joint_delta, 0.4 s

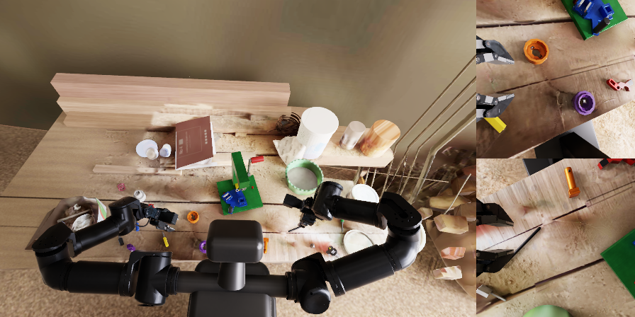R joints 40 -117 -23 -134 -73 54 12, 319 -312 143, 8 5 -100, 93 -37 5, 35. L joints -11 94 -43 -126 12 7 -44, 298 297 90, 6 -42 -91, -96 22 -17, 44. Camera -110 -7 1276, 56 0 -83, 4 -100 2

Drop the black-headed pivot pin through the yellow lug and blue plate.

R503481547503632438584499 L515564478547440383501501
